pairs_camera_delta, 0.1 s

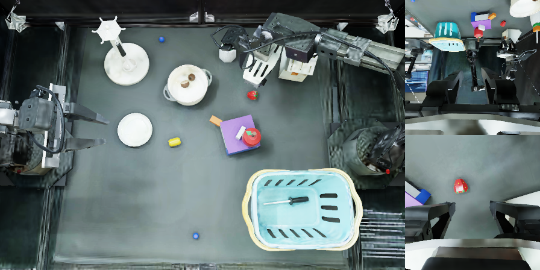R 164 -162 801, 7 24 97, 50 -85 17, 47. L -202 -8 573, 89 10 45, 0 -98 21, 31. Camera 850, 0 -21 -98

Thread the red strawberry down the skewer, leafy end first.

R: position x=+7 y=+4 z=+18 rotation rx=-3.6 ry=+5.7 rz=-1.7 grip=+1 | L: position x=+0 y=+0 z=+0 rotation rx=+0.0 ry=+0.0 rz=-0.1
